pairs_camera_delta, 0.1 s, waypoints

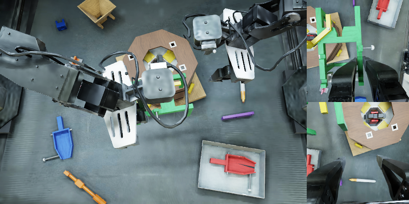R 129 -84 609, -42 30 85, -7 -95 30, 62. L -21 25 547, 47 22 86, 17 93 -33, 10. Camera 722, 0 -33 -94

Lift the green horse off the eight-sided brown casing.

R: position x=-40 y=+13 z=+6 rotation rx=+0.2 ry=+1.7 rz=-8.1 grip=+1 | L: position x=+0 y=+63 z=-1 rotation rx=+0.2 ry=+1.1 rz=+1.5 grip=-10
